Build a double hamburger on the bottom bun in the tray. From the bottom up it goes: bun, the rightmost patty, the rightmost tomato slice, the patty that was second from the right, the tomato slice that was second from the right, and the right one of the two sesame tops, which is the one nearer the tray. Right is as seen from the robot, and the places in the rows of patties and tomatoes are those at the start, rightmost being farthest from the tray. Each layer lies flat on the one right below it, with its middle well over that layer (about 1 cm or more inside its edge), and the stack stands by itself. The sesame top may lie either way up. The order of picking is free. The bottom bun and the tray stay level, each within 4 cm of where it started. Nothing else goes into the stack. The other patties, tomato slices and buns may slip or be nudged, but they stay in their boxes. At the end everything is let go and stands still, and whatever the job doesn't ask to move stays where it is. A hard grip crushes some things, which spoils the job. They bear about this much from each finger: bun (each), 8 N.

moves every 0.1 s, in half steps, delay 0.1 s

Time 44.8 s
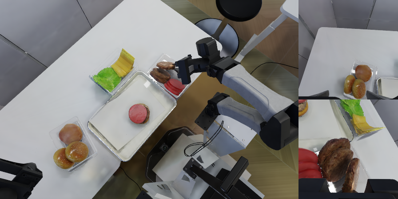C576 R528674332422561517477448582017 L413618228444569546563500578074

R484408476551494497495
R473420453559496496495
R465454416561500494505
R466486402561512492500
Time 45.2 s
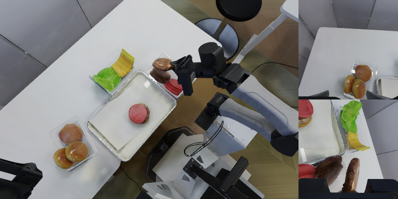C576 R521656323418552523470426560017 L413618228444569546563500578074

R475524399552526487500
R485530416547540489500
R485528418547544495500
R483520416544544501500
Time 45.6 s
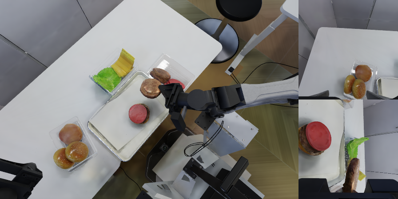C576 R509656297416548525462414535017 L413618228444569546563500578074

R482508428539540510500
R468488424530532519500
R470498442518526522500
R472518459510520517500
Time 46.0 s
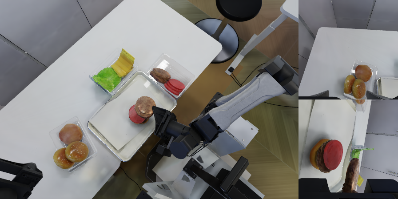C576 R502661279421544543461410519017 L413618228444569546563500578074

R484522480505514513500
R489520487503508508500
R497508494501506508500
R500502498504504504500
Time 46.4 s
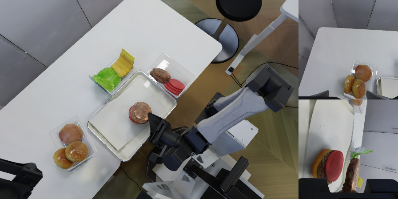C576 R499665275422539549466408519017 L413618228444569546563500578074

hold
hold
hold
hold
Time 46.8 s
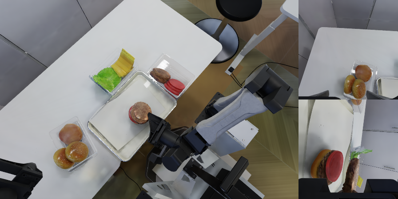C576 R499665275422538550467407519017 L413618228444569546563500578074

hold
hold
hold
hold
